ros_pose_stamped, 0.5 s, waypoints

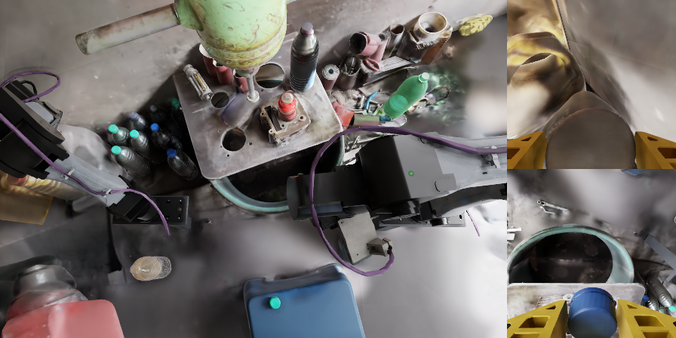R -34 -89 250, 1 17 -99, -46 88 14, 29. L 238 710 55, 16 69 -70, 98 -21 2, 55. Camera -126 -9 812, 29 10 -95, 2 -100 -9
right_pose: {position: {x: -0.0340, y: -0.0889, z: 0.2498}, orientation: {x: -0.236, y: 0.968, z: 0.080, w: 0.024}}
right_gripper: {position: 0.0289}
left_pose: {position: {x: 0.2384, y: 0.7096, z: 0.0550}, orientation: {x: -0.715, y: -0.583, z: -0.306, w: 0.235}}
left_gripper: {position: 0.0554}

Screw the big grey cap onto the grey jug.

right_pose: {position: {x: -0.0341, y: -0.0888, z: 0.2497}, orientation: {x: -0.237, y: 0.968, z: 0.080, w: 0.024}}
right_gripper: {position: 0.0183}
left_pose: {position: {x: 0.2326, y: 0.6954, z: 0.0561}, orientation: {x: -0.699, y: -0.572, z: -0.337, w: 0.267}}
left_gripper: {position: 0.0450}
